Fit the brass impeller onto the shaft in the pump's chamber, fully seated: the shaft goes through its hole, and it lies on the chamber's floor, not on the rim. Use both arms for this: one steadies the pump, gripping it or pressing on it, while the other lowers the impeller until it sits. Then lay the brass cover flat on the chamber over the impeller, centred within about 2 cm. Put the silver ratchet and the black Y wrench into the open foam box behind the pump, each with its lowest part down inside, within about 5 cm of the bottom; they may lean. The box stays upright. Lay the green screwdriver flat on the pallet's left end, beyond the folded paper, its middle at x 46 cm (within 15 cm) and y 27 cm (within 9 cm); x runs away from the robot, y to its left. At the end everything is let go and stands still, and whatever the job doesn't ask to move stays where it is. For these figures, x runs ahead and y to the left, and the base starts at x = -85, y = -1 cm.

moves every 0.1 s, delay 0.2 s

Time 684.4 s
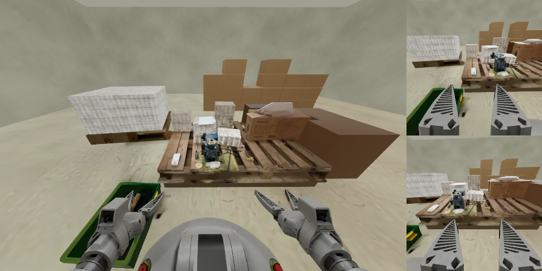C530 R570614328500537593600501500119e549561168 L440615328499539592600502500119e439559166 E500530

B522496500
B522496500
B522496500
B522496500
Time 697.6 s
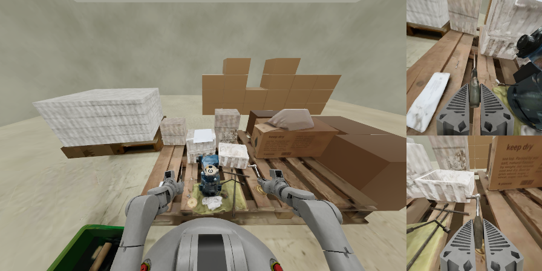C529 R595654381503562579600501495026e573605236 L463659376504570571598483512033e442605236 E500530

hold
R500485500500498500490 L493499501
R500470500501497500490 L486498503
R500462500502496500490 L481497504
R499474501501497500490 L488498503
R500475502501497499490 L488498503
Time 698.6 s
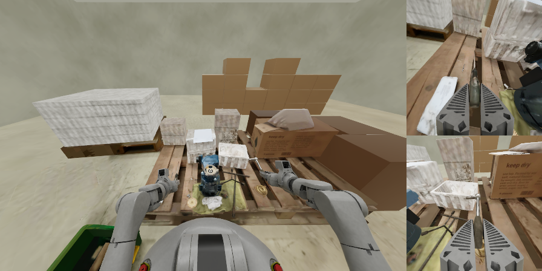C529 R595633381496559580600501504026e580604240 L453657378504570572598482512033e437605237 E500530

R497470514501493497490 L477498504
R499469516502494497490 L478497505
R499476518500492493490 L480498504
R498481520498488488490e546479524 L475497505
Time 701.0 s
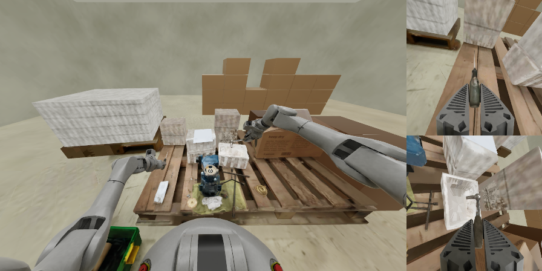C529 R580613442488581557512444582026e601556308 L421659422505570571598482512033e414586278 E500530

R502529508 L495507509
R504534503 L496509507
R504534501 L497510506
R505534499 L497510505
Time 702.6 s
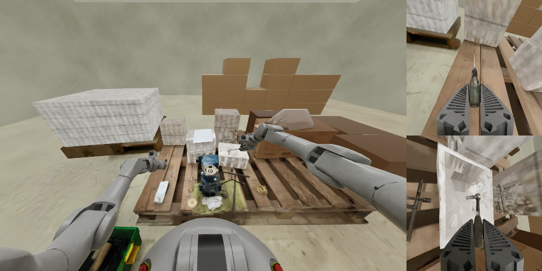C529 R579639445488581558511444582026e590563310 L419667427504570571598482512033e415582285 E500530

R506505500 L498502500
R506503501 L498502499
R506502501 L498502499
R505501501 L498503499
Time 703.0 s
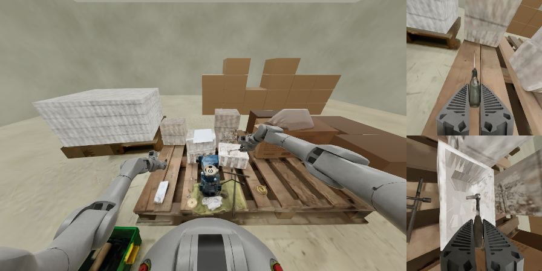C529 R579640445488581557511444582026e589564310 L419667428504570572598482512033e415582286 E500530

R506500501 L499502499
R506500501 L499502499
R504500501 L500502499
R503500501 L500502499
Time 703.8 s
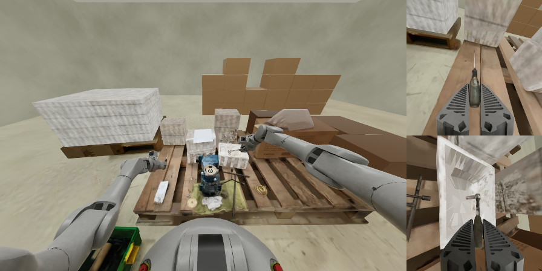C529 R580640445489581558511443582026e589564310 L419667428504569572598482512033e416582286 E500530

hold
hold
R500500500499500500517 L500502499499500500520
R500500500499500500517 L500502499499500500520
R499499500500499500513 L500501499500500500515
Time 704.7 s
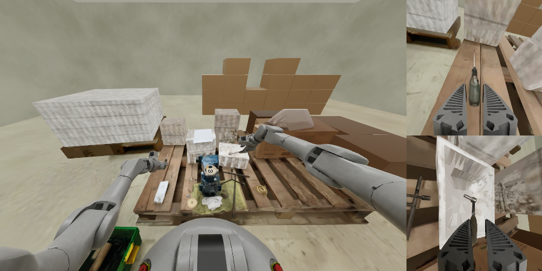C529 R580640445489581558510443582041e591564309 L420668427504570571598482512051e415583284 E500530

R502488490 L498486492
R504475481 L498474484
R508468477 L500470479
R508469476 L502472478
R505482485 L502484486
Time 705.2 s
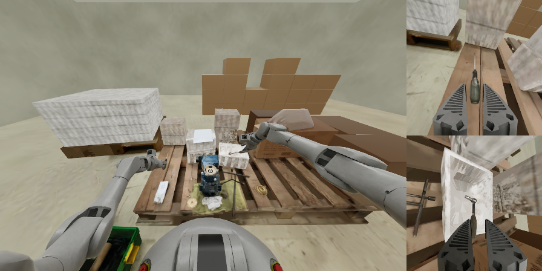C529 R580632439489581558509443582041e597563306 L418659423503569572598483512051e414584280 E500530

R502495494 L503497494
R499501498 L503502498
R498501499 L502500500
L502500500
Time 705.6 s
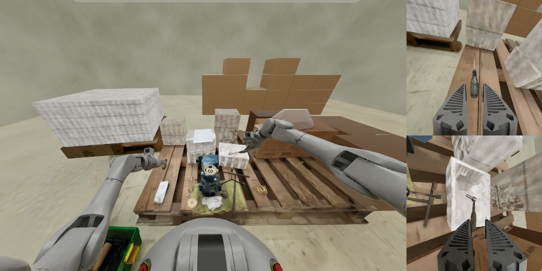C529 R582627436490581558509443582041e604563302 L418655419503570572598483512051e412586276 E500530

L503500500
L502500500
hold
hold
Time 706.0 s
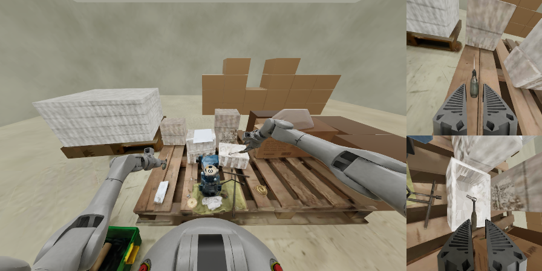C529 R582627436489581558510443582041e604563302 L418655420504570572598483512051e412586276 E500530

hold
R497500495498505504500 L508499487496505502500
R494500490496510508500 L515497473492510504500
R494502490497508507500 L513496476493509504500
R493503490497508507496 L512496476493509504500
R493503488496510509500 L517496471491511505500
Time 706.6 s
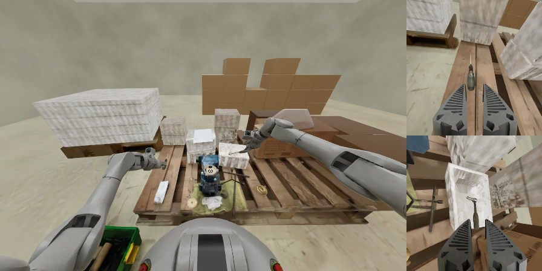C529 R580627433488582556522447582041e604564302 L423654412507575565599487504051e410584276 E500530

R494502490496508507500 L513495477493509504500
R494503489496508507500 L512494478493508504500e487485505
R492501489496510509500 L515494473492510505500e478473507
R493503491496508507500 L506493480494508505500
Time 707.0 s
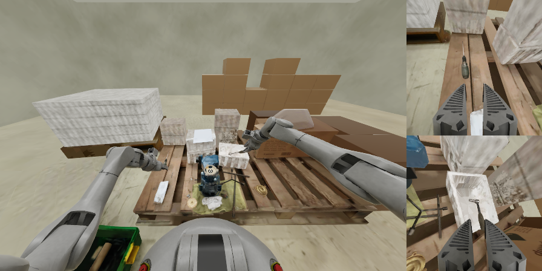C529 R578627429486584553539455581037e603565301 L431654401512583554599491492051e405579277 E500530

R493503491496508507495 L501492481494508506500
R492501489496511509495 L511493474492510506500
R494502490497509507500 L501491482495507506500
R494504490497508506500 L501489486495507506500
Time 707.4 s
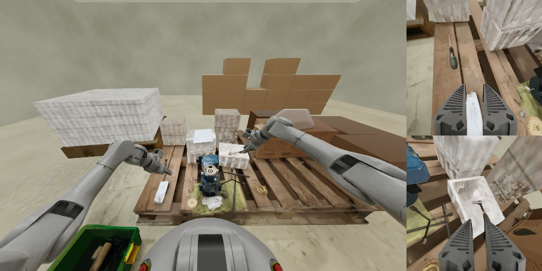C529 R575627424482585550556467576032e602567301 L439653387514590541597496477051e398567282 E500530

R493502489496510508500 L513493478492510505500e492460520
R493502491496508507500 L505489488495507504500
R493503491496508507500 L505485494497507505505
R492503489496511509500 L518493482493511505505
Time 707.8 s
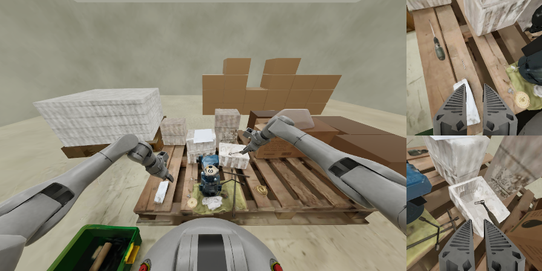C529 R573628420480585548568477569032e600569301 L444653378513595529594498465052e396554289 E500530

R494504491497508507500 L512489491496508504500
R492506489496508507493 L508485501500510503500
R492505489495512510493 L513493492499516504500
R489507487494514511494 L517491492500518504500
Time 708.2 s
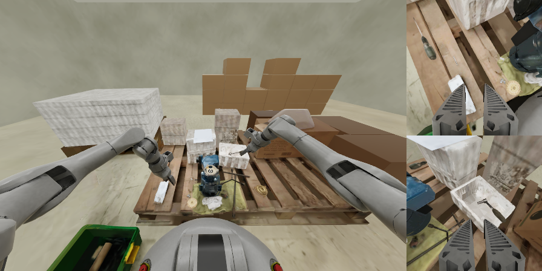C529 R571628417477585547578488561029e598571301 L449653370511597520588500453055e397546295 E500530

R488509486494513511500 L518488495500518503500
R487510486494513512500 L519491493500518503500
R488511486494513512500 L520491494500518504500
R496511486493517505500e520485499 L522493492499519504500e514478518
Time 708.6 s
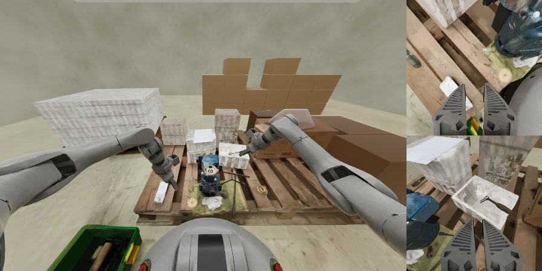C529 R565630412470584545588506547023e595573301 L456652364510599514573502431055e399537300 E500530

R496511484491521500500e509488504 L524492494500519503500
R493514481490523496500e496495507 L526490498500519502500
R491517478488526494500 L526494494499519503500
R487521476486527493500e471508510 L527494494499519503500
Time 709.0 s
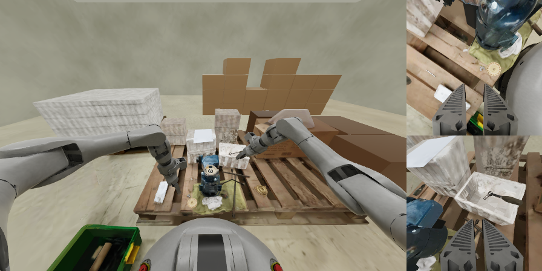C529 R562634409475586544595512530023e596572301 L464652357507600506549502413055e406529308 E500530

R483524473484529493500e496492509 L528495493499519503500e527473519
R483528471483530492500e516468514 L528494494500519503500e530471518
R494528472482533491500e523448521 L530490498500519502500
R509527476483536490500e519432529 L528493496500520502500
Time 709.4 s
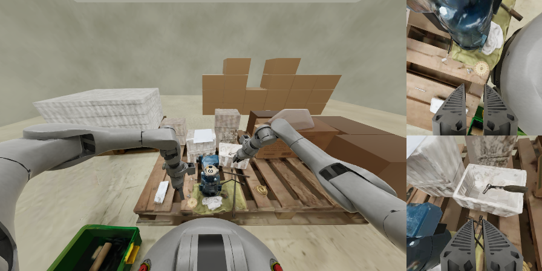C529 R550642404484591539598511513023e596568304 L473652351503600501525501403055e416522314 E500530

R518525480484536489500e505431533 L527496493499520503500
R527514490489530490500e502441527 L518496497500512502500e524485508
R531510500495522491500e500457519 L513503503501504500500
R525504511500512494500e499474511 L510508505
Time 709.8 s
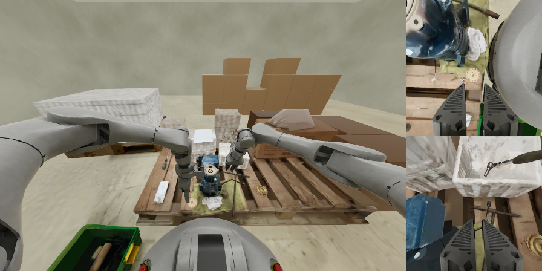C529 R549653394500597524599503485023e597557309 L480652349499600500505500400055e425518319 E500530

R507499513503504498500 L509511501
R501505506 L508510499
R501509502 L506509500e510499503
R503510501e499492503 L505507500e510496503
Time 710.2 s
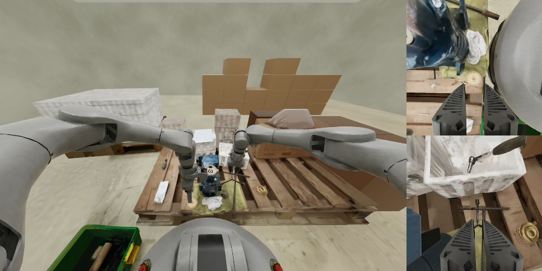C529 R552654397505597525597501477023e597550313 L482656349499600500505500400055e429518320 E500530

R504508501e500488504 L505503504
R501497508 L504502503
R502498507 L502504501
R503503504 L502506500
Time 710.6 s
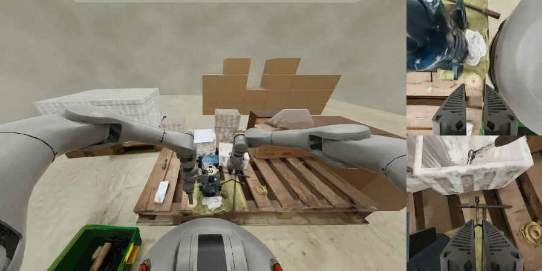C529 R552658396505597525597500478023e597549313 L483657349499600500505500400055e431518321 E500530

R503505503e498492503 L502506500
R503505501e498490504 L502505501e507497502
R500496507 L502503501e506496501
R501496506 L504498504
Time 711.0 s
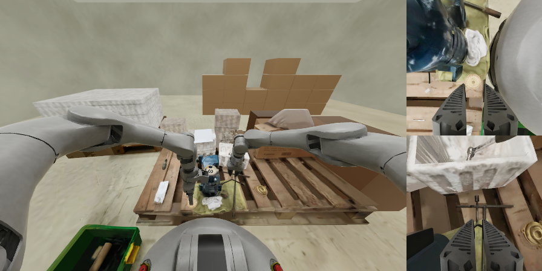C529 R553660395505597524597500478023e596548314 L483660348499600499505499400055e432518321 E500530

R503498503 L503498503
R503498503 L502499503
R503499503 L502499502
R502499502 L502499501
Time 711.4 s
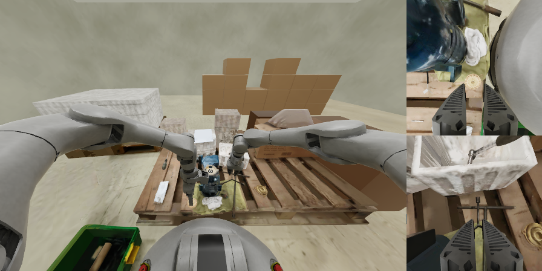C529 R552660396505597525597500478023e596546314 L483660349500600500505500400055e433518321 E500530

hold
hold
hold
hold
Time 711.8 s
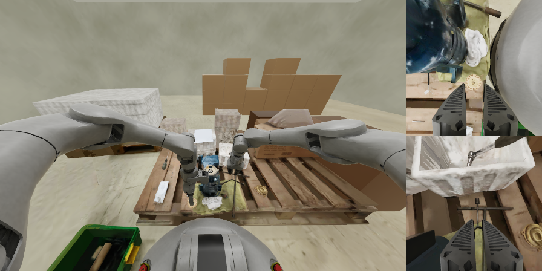C529 R553659397506597525597500477023e596547314 L484660349500600500505500400055e433518321 E500530

R501508501 L500508502500500500495
R501514502 L500515503500500500495
R502514500 L498516501500500500490
R502513499 L499513499500500500490
R502513500 L499512500500500501490
R501512499e494500503 L499511500500501501490
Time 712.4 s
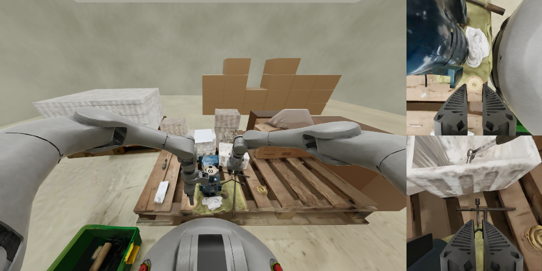C529 R553663398505597526597501476023e594548315 L484665350500600500505500400040e434521322 E500530

R501510499e495498503 L499510499500501500490
R498501504 L499506499499500500494
R499501503 L498505499
R500504501 L498506499
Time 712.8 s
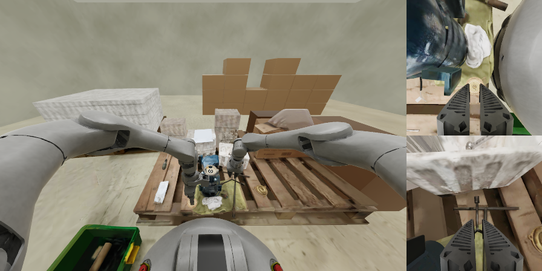C529 R553667398506597525597500477023e592548315 L484667351500600500505500400027e435523322 E500530

R500506500 L498507499
R500506499499500500495 L499505499
R500506499499499500495 L499504499
R499505497499499500490 L499503499500500500495
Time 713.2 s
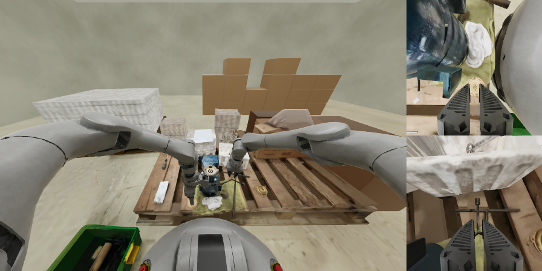C529 R553667400506597526597500477020e592549315 L484669351500600500505500400027e436523322 E500530

R500504496500500500491e500496501 L499502499500500500495
R501503497500500500493e500495502 L499501499500500500490
R497497502500499500495 L499500499500500500490
R497498501500499500495 L499501499500500500491
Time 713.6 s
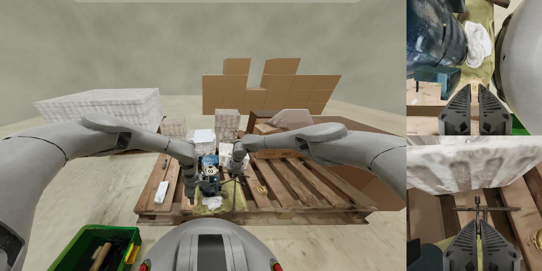C529 R554669398506597525597500477008e591549316 L484669350500600500505500400018e436524322 E500530

R499500500500500500495 L499501499500500500493
R501501500500500500495 L499500499500500500495
R502500500500500500505 L499500499500500500495
L499501500500500500505
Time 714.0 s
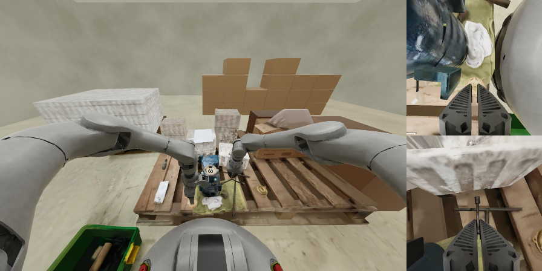C529 R553669398505597525597500478007e591548316 L484669350500600500505500400016e435524322 E500530

hold
hold
hold
R500491497 L500495500
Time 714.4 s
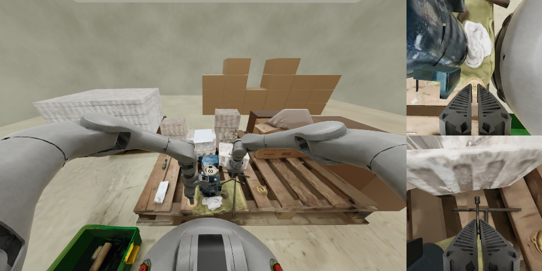C529 R554669399506597525597500478007e592547316 L484669350500600500505500400016e435523322 E500530

R501482494 L500490500
R507472492 L499486500
R510467491 L499486499
R510467492 L500487499
R509457496504500499500 L499480498
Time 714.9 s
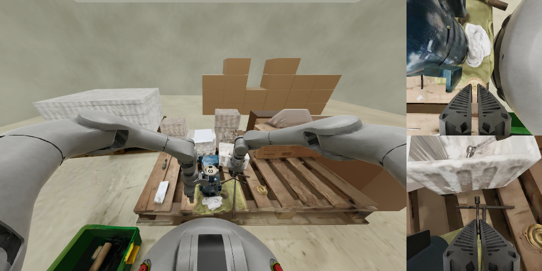C529 R555658394505597525598501478007e599540314 L484665350500600500504500400016e434520321 E500530

R508447499507500498500 L498472496
R508441504509500498500 L498467498500498500500
R508441507509500498500 L498467499500497500500
R509447521510500498500 L498468500500495501500
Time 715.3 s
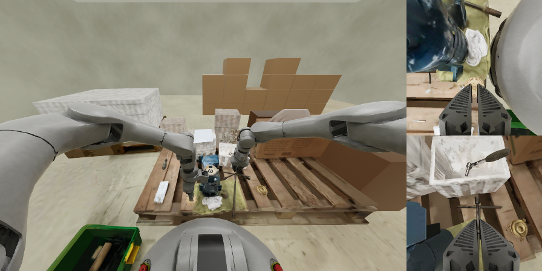C529 R557641393506595531598501478007e607532311 L483656349500600500505500400016e431515320 E500530

R509452535511500498500e503473498 L498468500500493501500
R507469540510500498500e494479505 L499472501500494500500e500477495
R504481542508499498500 L498477501500495500500e502477495
R505490540507499498500 L501476505501496500500
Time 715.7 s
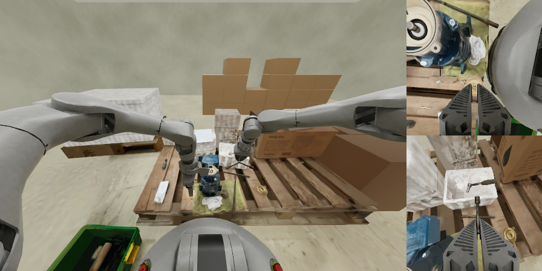C529 R560624403509590543598501478007e610524309 L483645348499600499513499401016e429509319 E500530

R504497523504499499500 L501484503
R503501521503499499500 L500486501500497500500
R504500531504500498500e485500511 L500482500500496500500e505479495
R504500537505500498500e481502512 L499478501501495500500e507474494
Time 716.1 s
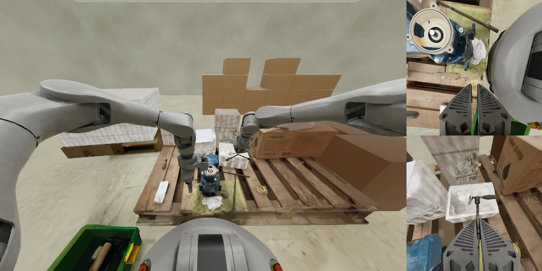C529 R562622415509587549598502479007e606522312 L483638349500600499518499402016e430502317 E500530

R501500522503499499500 L502482506502497500500
R502501522503499499500 L502484505501497500500
R505503530504499498500 L501482501500496500500
R506503536505500498500 L501478503500495500500e509476493
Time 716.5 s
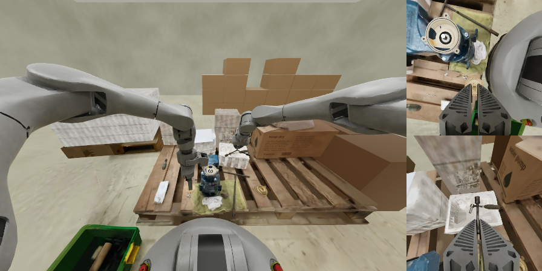C529 R563621429510583555598502479007e600524316 L483631349500600500524500403016e432495315 E500530

R502503521503500499500 L500486502500497500500e513477493
R500511518502499499500 L506482510502497500500
R501520524503499499500 L508479510501495500500
R502522523503499498500 L506480509501494500500
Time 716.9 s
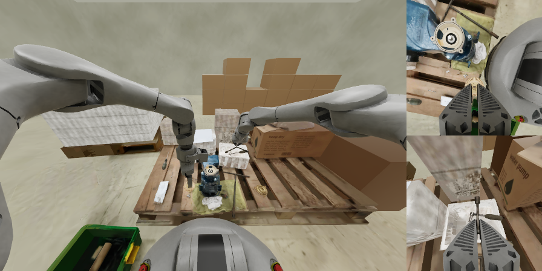C529 R564622438511580558598502479007e594528318 L484626350500600499528499404016e435490314 E500530

R500530512 L508484511500494500500e520483495
R500537505 L511485514500493500500e528483496
R501535500e489529499 L514484516502495500500
R501535498e490530497 L513488515501496500500
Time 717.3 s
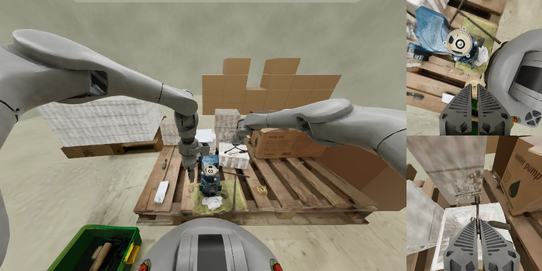C529 R564632445511578561598502480007e587537320 L486620354499600499537499407016e440486313 E500530

R502538496 L512493515500495500500
R501535496 L513495512500495500500e527496498
R499520498 L508497504e523493496
R499517498 L510494508500499500500
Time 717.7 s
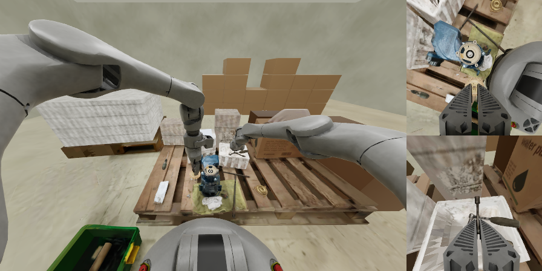C529 R565645445512578561598502479007e582547319 L490617360499600500544500410016e449484313 E500530

R500517499 L510495508500498499500
R501518498 L506498507
R501516497 L504498504500498500500e516497497
R501514497 L505498503e518496496
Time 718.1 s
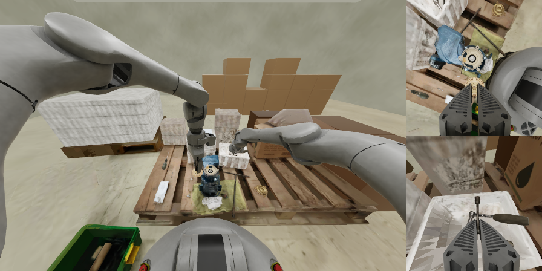C529 R564650445511578561598502479007e579552318 L493616363499600500546500411016e455483312 E500530

R501511498 L508495505
R502510498 L507497503
R502509497 L504498502499498500500
R502509497 L503499502
